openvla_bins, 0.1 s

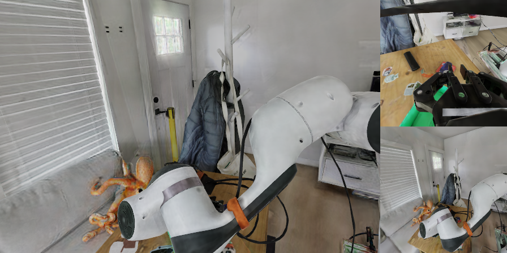R 84 239 660, 61 16 78, 74 23 -63, 26. Camera 597, -6 -93 -36

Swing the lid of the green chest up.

127 129 126 127 114 123 75
